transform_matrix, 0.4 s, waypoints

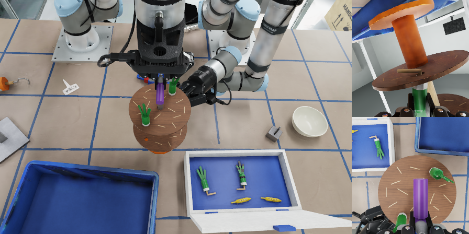R 558 7 408, 0 0 -100, -1 -100 0, 15. L 507 42 236, 72 -70 2, 66 68 32, 18. Camera 878 10 813, -50 6 -86, 2 100 6
right matrix: 1.000 -0.014 0.000 0.558 -0.014 -1.000 -0.004 0.007 0.001 0.004 -1.000 0.408; gripper: 0.015
left matrix: 0.237 0.656 0.717 0.507 0.222 0.682 -0.697 0.042 -0.946 0.325 0.016 0.236; gripper: 0.018

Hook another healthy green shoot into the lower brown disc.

right matrix: 1.000 -0.014 0.001 0.558 -0.014 -1.000 -0.004 0.007 0.001 0.004 -1.000 0.408; gripper: 0.000
left matrix: 0.126 0.684 0.719 0.512 0.109 0.710 -0.695 0.048 -0.986 0.166 0.015 0.237; gripper: 0.000
